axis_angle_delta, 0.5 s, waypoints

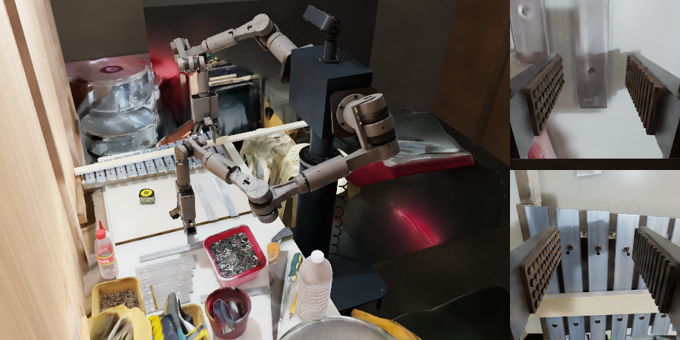R 328 -250 162, -1 -1 -100, 100 -1 -1, 49. L 504 145 55, 1 0 -100, 0 -100 0, 43. Camera 693 1300 1103, -28 -78 -56, -94 34 0

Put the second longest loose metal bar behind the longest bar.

right position: -0.1 0.3 -0.1; rotation: -0.31 -0.07 0.95 0.3; gripper: 5.0
left position: -0.3 0.2 -4.1; rotation: -0.13 -0.23 -0.96 0.4; gripper: 4.5
